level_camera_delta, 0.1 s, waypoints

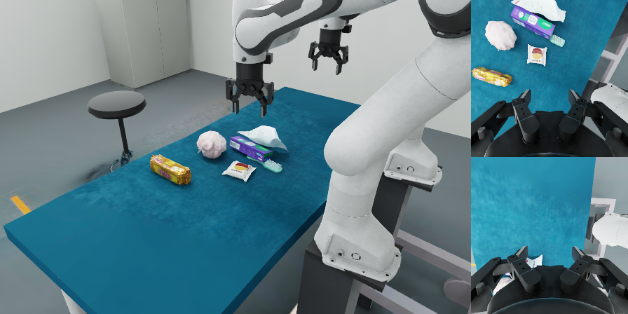R 341 407 1290, 2 100 0, 79 -2 -61, 85. L 41 424 952, 2 100 0, 94 -2 -35, 72. Camera 712, 0 52 85, 100 0 0

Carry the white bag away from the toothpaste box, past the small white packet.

L506519536500481495501
